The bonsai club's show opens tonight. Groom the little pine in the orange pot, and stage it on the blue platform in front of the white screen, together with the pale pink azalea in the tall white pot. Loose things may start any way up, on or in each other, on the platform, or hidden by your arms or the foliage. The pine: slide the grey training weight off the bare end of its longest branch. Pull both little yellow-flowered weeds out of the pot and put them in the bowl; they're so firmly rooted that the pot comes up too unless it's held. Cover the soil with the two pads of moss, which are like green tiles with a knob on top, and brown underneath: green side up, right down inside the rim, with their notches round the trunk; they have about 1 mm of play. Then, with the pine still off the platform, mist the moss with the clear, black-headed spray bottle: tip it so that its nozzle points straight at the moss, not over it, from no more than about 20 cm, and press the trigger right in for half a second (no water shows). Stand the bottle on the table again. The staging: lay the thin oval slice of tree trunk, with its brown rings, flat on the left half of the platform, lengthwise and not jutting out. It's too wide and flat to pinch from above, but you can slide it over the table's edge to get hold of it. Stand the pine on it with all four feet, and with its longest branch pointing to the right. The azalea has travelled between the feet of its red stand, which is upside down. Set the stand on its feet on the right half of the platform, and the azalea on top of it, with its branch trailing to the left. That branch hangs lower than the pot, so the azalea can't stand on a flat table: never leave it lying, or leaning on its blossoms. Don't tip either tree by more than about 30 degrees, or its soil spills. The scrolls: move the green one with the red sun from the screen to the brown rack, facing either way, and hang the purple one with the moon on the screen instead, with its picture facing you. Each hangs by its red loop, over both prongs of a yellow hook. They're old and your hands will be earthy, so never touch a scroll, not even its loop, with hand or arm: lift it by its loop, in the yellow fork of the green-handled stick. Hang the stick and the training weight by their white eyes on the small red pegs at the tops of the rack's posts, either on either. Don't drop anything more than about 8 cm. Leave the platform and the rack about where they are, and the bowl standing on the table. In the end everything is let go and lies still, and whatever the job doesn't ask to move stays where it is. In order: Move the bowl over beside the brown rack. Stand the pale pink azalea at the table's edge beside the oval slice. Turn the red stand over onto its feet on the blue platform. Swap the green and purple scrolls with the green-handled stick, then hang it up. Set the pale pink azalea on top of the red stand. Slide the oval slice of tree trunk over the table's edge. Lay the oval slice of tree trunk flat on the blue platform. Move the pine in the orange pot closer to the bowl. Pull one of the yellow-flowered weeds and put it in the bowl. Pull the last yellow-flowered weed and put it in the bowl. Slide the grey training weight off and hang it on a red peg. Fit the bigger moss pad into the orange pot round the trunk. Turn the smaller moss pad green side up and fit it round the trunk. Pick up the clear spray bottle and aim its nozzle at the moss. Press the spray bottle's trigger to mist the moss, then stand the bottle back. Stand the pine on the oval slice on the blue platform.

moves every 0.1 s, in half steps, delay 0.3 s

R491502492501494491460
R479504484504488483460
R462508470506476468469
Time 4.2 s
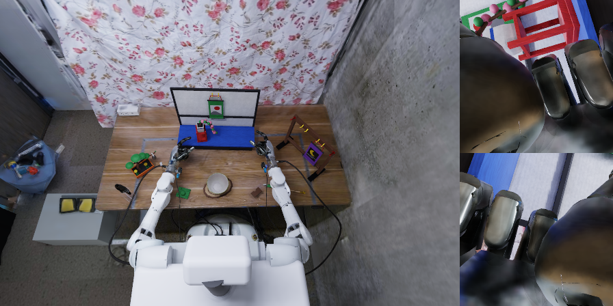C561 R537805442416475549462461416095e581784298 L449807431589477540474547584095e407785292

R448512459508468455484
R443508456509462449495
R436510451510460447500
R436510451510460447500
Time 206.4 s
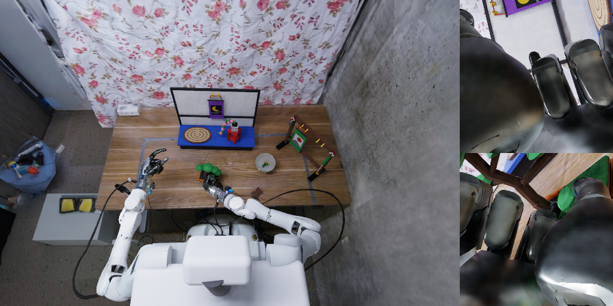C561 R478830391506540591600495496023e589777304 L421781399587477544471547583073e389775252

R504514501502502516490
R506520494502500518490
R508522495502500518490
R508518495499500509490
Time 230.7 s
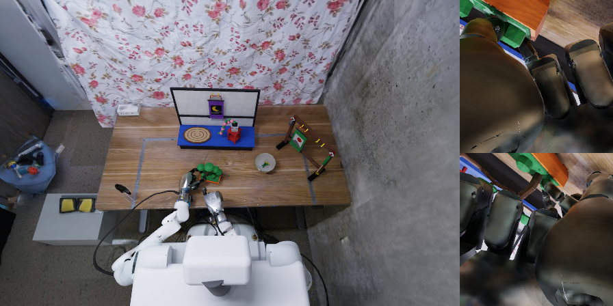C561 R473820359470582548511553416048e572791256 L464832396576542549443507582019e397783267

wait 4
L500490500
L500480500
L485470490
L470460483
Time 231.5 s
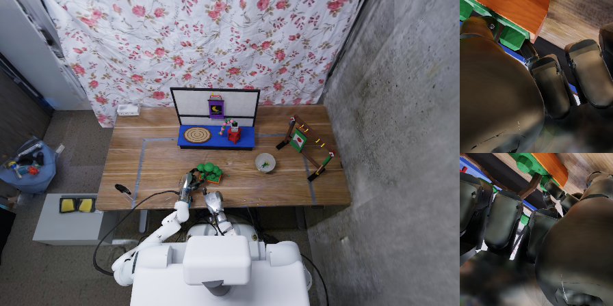C561 R473820359470582548511553416048e572791256 L464833395576542549443507582029e397783267

L463458480
L464460479
L483470486
L497478498
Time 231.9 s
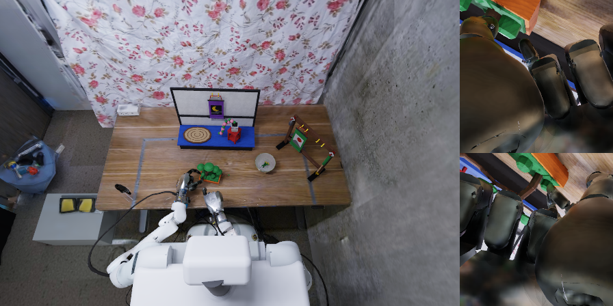C561 R473820359470582548511553416048e572791256 L460830393576544549443509581029e393780264

L505480503
L504480505
L506478506505502496500
L506478506
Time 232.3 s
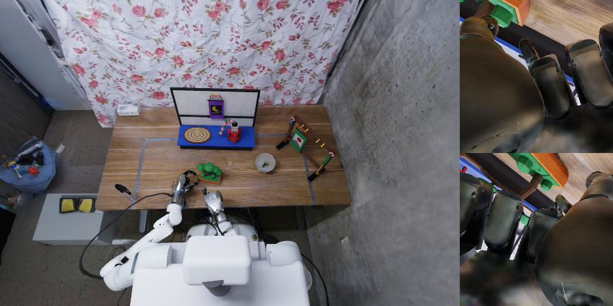C561 R473820359470582548511553416048e572791256 L456828390575544548443509581029e389777262

L501486506
L502490504
L501492503
L501494503
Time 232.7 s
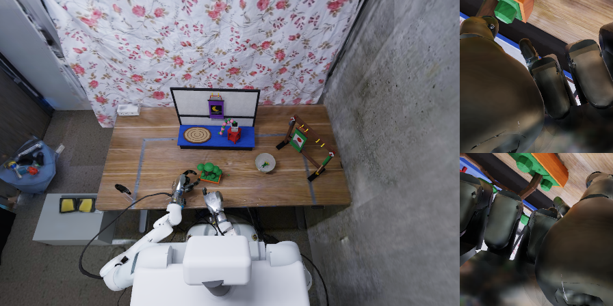C561 R473820359470582548511553416048e572791256 L457827390576543548443508582029e389777262

hold
hold
hold
hold
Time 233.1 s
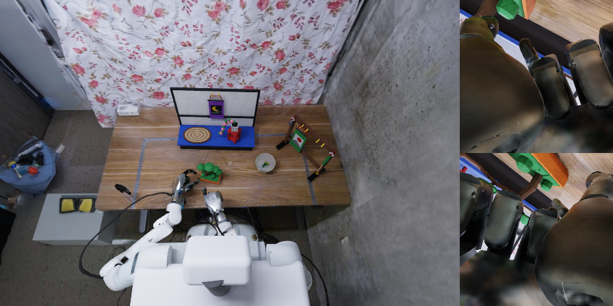C561 R473820359470582548511553416048e572791256 L457826390576542549443508582029e389777262

L487484491499500502540
L475466484498500503540
L451440466497500505532
L435422450496500507517
L417412444496502509507
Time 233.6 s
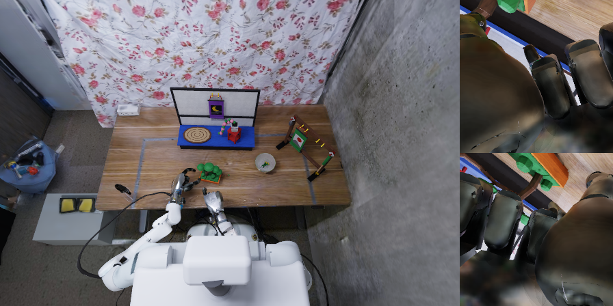C561 R473820359470582548511553416048e572791256 L455823390576542549443508582059e387774261

L412416438493502510500
L404428435492504509500
L400442430490504508500
L373454432490500505500e517438371
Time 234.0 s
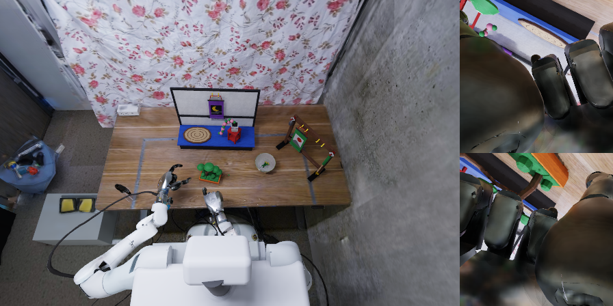C561 R473820359470582548511553416048e572791256 L440804384574544550441507581082e375756253

L352462435491496503500e531458375
L341478444493492500500
L339482455497492501500
L339496458497494501500
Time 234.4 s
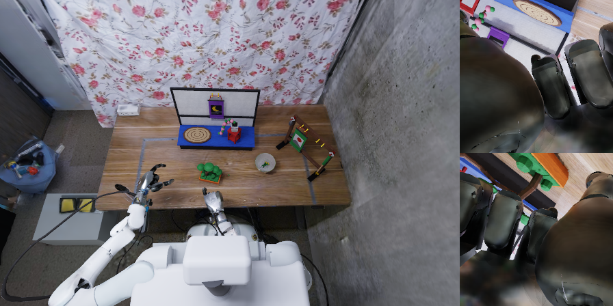C561 R473820359470582548511553416048e572791256 L420788374575548546445507583082e372739237

L341506459497494501500
L343524460498494499500e509524497
L348536463e504540517
L359556468502494497500
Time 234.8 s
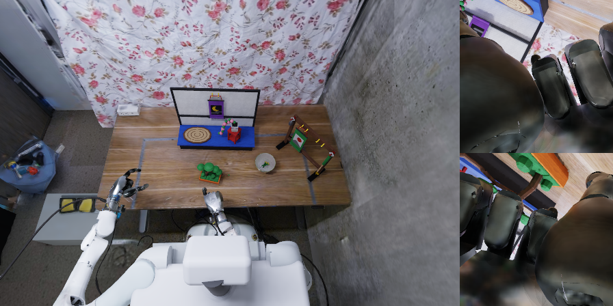C561 R473820359470582548511553416048e572791256 L391784365575548546444509582082e376736226

L372572474502496497500
L407592482502498497500
L431594493502496497500
L465606503504498493500
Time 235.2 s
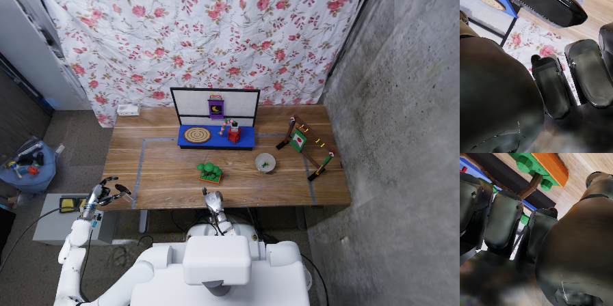C561 R473820359470582548511553416048e572791256 L363793357575547547442510581082e377743230

L484612513506498494500
L500588522506496494500
L508554529506494494500
L506522520505498496500
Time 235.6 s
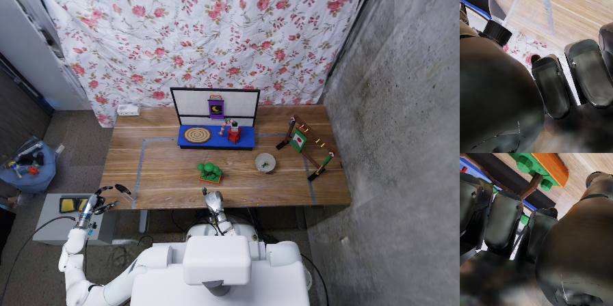C561 R473820359470582548511553416048e572791256 L352814353576544547443512581082e378758244

L503510509e507514522
L497500505
hold
L501504498
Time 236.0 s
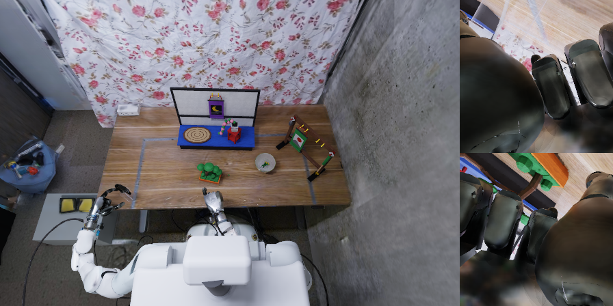C561 R473820359470582548511553416049e572791256 L353825355577541549442511581082e382769256

L501504498
L501504498
L501504498
hold
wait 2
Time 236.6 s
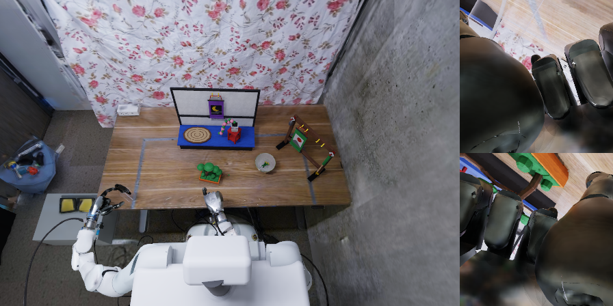C561 R473820359470582548511553416049e572791256 L353824356577541550442511580082e382769258

hold
L512506508
L522512514
L529514514
L529516514
L526514515
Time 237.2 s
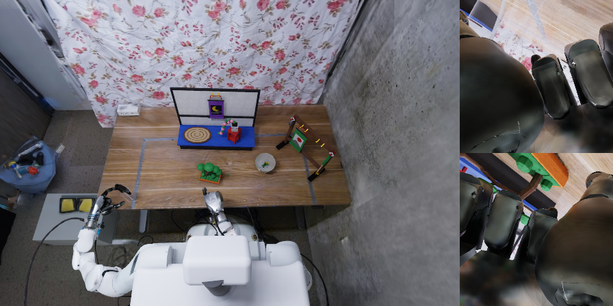C561 R473820359470582548511553416049e572791256 L354825357576541550442511580082e383770257

L526512515
L516506508
L506502502
hold
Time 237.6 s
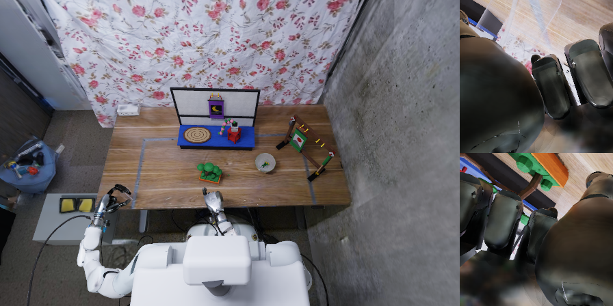C561 R473820359470582548511553416049e572791256 L359828361576541550442511580082e384770256

hold
L498502499500498500460
L498502499500498500460
L501500498500500500485
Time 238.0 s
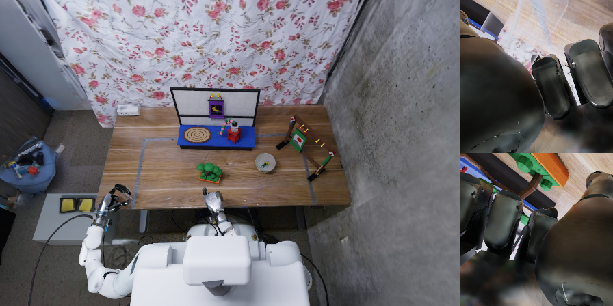C561 R473820359470582548511553416049e572791256 L361829361577541550442511581082e384771256

L501500498500500500488
L501500498500500500488
L500500500500500500488
hold
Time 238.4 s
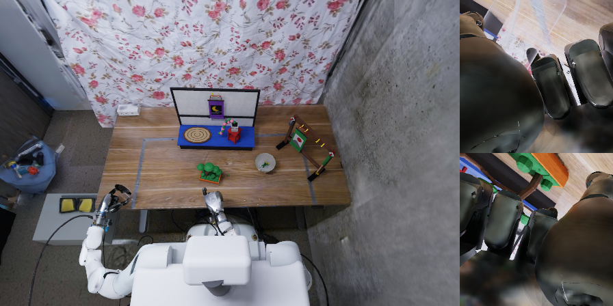C561 R473820359470582548511553416049e572791256 L361829361576541550441511580057e384771255

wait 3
R495496504509494497533 L500480500
R488492507516488494533 L502460501
R477490514526476489515 L534458506500490512490
R482492510520482491500 L543476504499490516490
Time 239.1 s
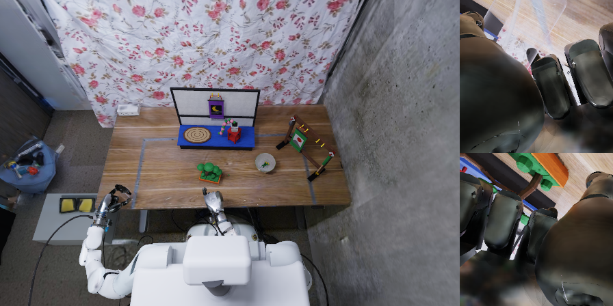C561 R473819359470582549511554417057e573791257 L361828361576540550441511580057e384770254

R483494515524480489500 L580480495499488521490
R466484519537468483500 L601482506499474531490
R480492516526478486500 L588478500501482520490
R481490519528476487500 L602476502503480521490
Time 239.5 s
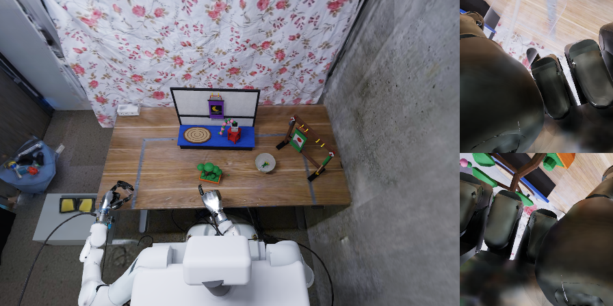C561 R470817361468576556522563426080e576790261 L365822364571545554437507577057e382764243

R464482519541464484500 L609486516502468534490
R482492520528478487500 L604478513505482518490
R481490521529478485500 L604480520505478518490
R465482520541466481500 L612492530505466537490
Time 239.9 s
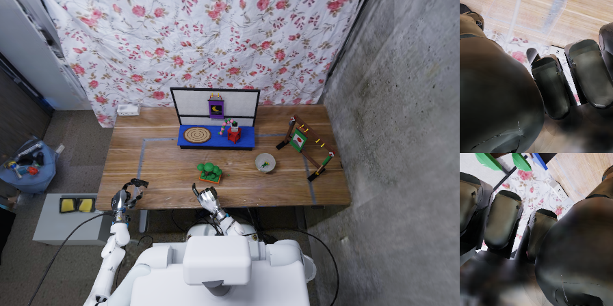C561 R463813364461564566543576452080e581789271 L381820367544560566422488562057e389761227

R464480534547460478500 L661490538508464536490
R465480535545462482500 L651494543508466532490
R469482533543466482500 L639500547509470527490
R476490525531476485500 L601506539506478520490
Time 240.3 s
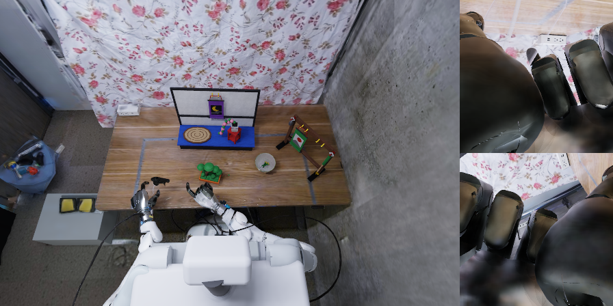C561 R458810367454552572557580478081e584787281 L398819368519567572417471548057e398769226

R482490520523484491500 L579510532504484512490
R490496508510490495500 L535502520503492507490e566518526
R496502502 L518500512e534506506
R499504497
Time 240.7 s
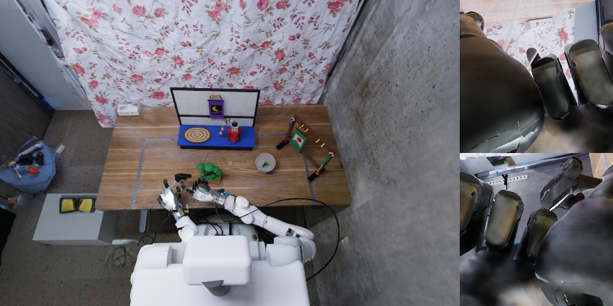C561 R451806373441536572567573518081e583784297 L424821374485564575419449528057e423790243

R501504496 L499504497
R501504498
R501504498
hold
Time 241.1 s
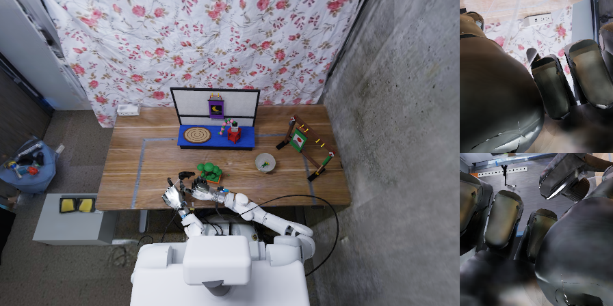C561 R450805374440535572567571522081e582783299 L428821376483563575419448526057e430792246

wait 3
R491510511498500503500
R480520523495500508500
R472520532497500508500
R473518535499500504500
R475514534
R478510531
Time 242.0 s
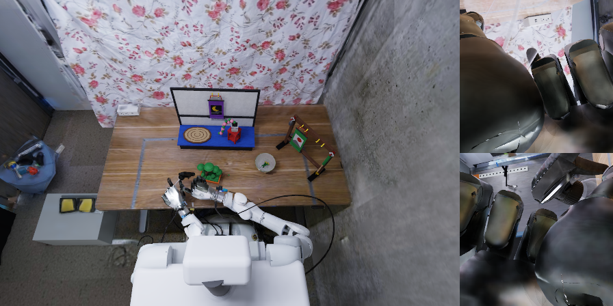C561 R447808376438535570565573521081e578785300 L427821376483564575419448526057e430792246

R486504517
R496498507
hold
R499496502
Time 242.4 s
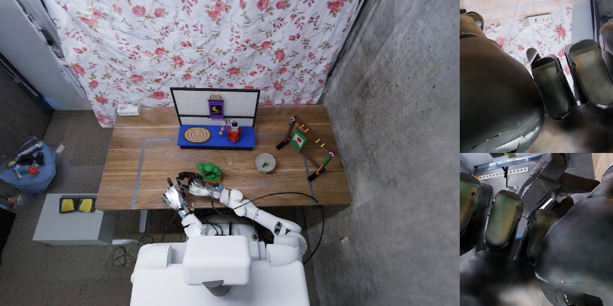C561 R443811382437534570564574521081e571786304 L427821376483564575419448526057e430792246

R499496502
R499496502
hold
R499498502499500502460
R499500502500500500460
R500500500500500500480
R505504503498502499491 L494498501
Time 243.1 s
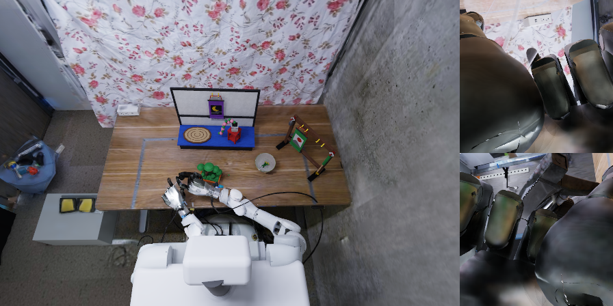C561 R443811382437534570564574521081e570786304 L427821376483564575419448526057e430792246

R505504503498502499491 L494498501
R503504502500500500491 L496498499
R503502502 L496498499
R502502504 L496498499
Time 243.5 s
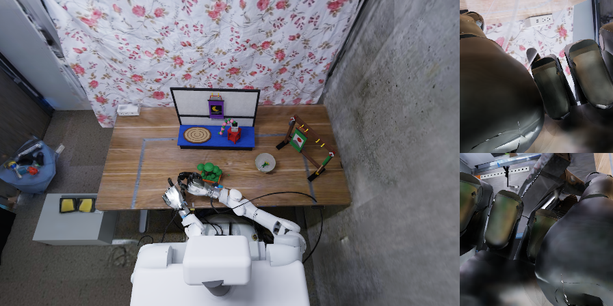C561 R442811382437534570563575521047e570786304 L428821376484564575419448526057e430792246

R502502504 L494498501
R502502504 L494498501
R502502504 L496498499
R502502504 L496498499
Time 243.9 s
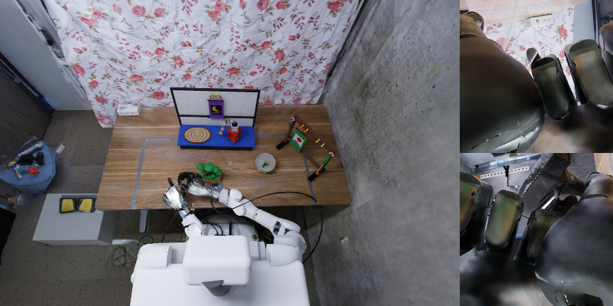C561 R442811382437534570563575521047e570786304 L428821376484564575419448526057e430792246

R502502504 L494498501
R502502504 L494498501
R502502504 L496498499
R502502504 L496498499
R502502504 L494498501
R502502504 L496498499
R502502504 L496498499
R502502504 L494498501
R502502504 L496498499
R502502504 L496498499
R502502504 L496498499
R502502504 L496498499
R502502504 L497498501
R502502504 L497498501
R502502504 L496498499
R502502504500502500539 L496498499
R503502502500502500539 L497498501
R502500501500500500520
R495498492 L512500503
R496498495 L511500502
R496498495 L508502503
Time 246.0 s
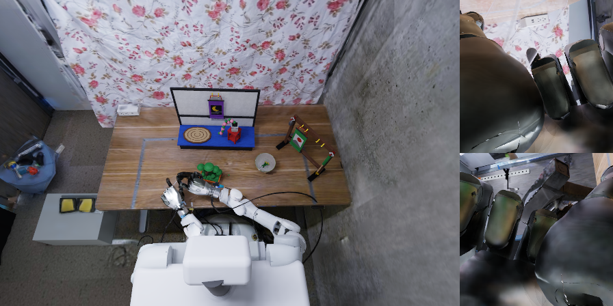C561 R443811383438534570564575520080e570786304 L426821376481564575419447525057e430792246

R498498496 L504502501
R498498496
hold
R516492479
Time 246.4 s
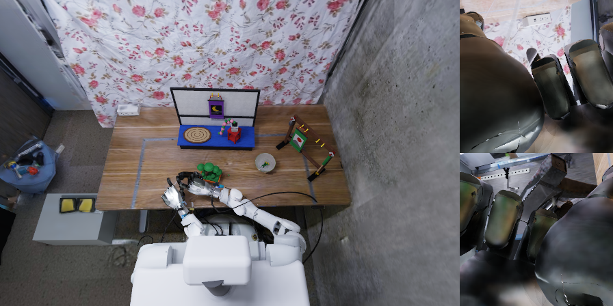C561 R443811383437534570563575521081e570786304 L427821376482563575419447525057e430792246

R535482461
R543478452
R543476452
R526484471
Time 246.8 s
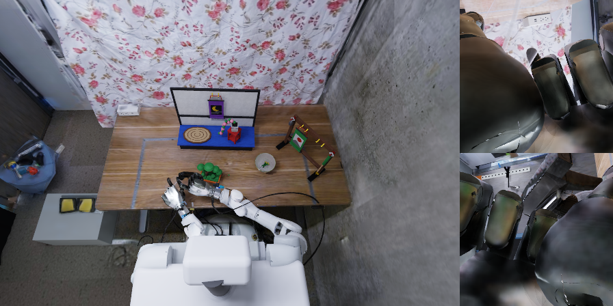C561 R445810380437534570563575521081e573786303 L427821376483563575419447526057e430792246

R508494491
R502496504
R502498504
R502498504
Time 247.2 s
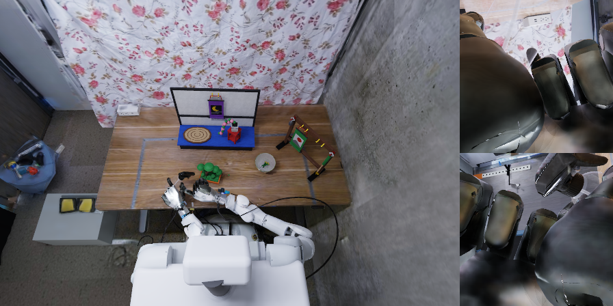C561 R451807372437534569563575521081e582784298 L427821376483563575419448526057e430792246

R502498504
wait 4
R512496503492504505500 L479494496503502492490
R524494506483506511500 L456488491504504483490
R545490512471510519500 L409480479506508473490
R560486518461514527500 L378476471510512463490
R573482519455516533500 L351476461511512462490e417426403
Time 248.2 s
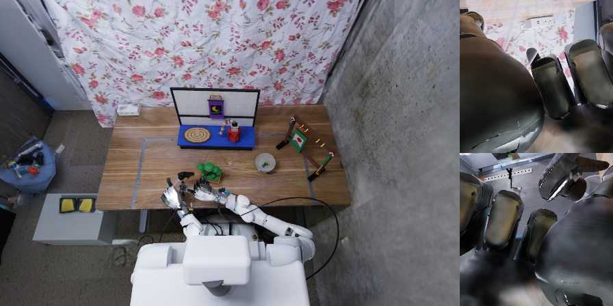C561 R452806373437535570562576518081e582784297 L427821376486564576417450527057e429791245

R578482520451516535500 L345486456508514458490e428420413
R581480519450516537500 L340502453508514458490
R581478519452516538500 L336512455508512458490
R582478520453514539500 L344528458506512461490
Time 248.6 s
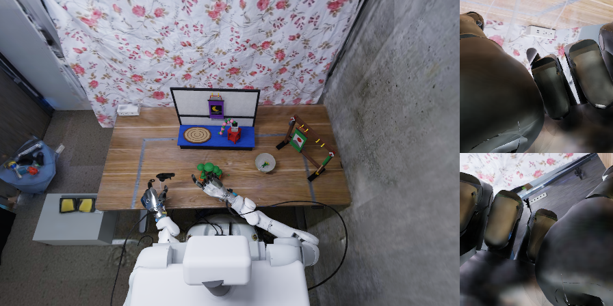C561 R466803378437542565544589486081e588783290 L404818372515558580408478533057e413780230

R584476521454512542500 L352530463507512464490
R585474524456512543500 L387530472505508474490
R586474525456512543500 L417522484504504483490
R589474524457510544500 L461508498502502489490
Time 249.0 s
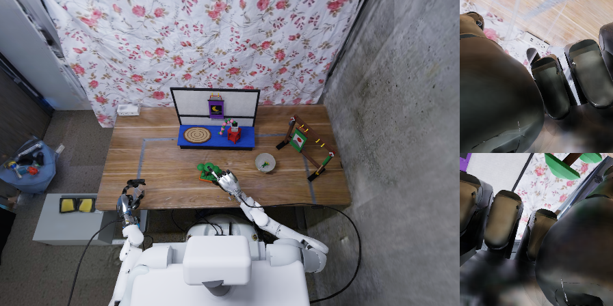C561 R483799383431546556515585450081e596780282 L375821365542542580410508543057e402770223

R589472524459510545500 L479498503
R591472526461510546500 L495494504
R591472526462508547500 L496496502
R592474527463508550500 L496496502
